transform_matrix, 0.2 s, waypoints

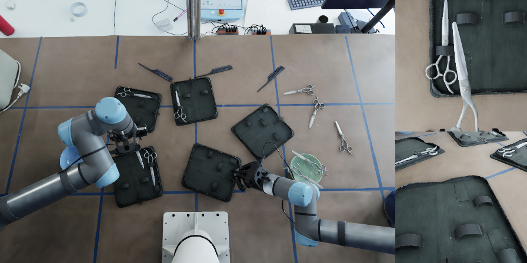R 279 -165 18, 36 62 -69, 86 -51 -1, 0. L 413 250 103, -1 3 -100, -23 97 3, 56. Camera 149 1 1041, 29 -1 -96, -3 -100 1
right matrix: 0.362 0.859 0.361 0.279 0.592 -0.511 0.624 -0.165 0.720 -0.013 -0.694 0.018; gripper: 0.000
left matrix: -0.974 -0.225 -0.006 0.413 -0.225 0.974 0.034 0.250 -0.001 0.035 -0.999 0.103; gripper: 0.056

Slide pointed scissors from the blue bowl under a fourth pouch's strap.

right matrix: 0.362 0.860 0.361 0.279 0.592 -0.511 0.624 -0.165 0.720 -0.013 -0.694 0.018
left matrix: -0.847 -0.531 -0.018 0.422 -0.531 0.847 0.036 0.181 -0.004 0.040 -0.999 0.071; gripper: 0.046
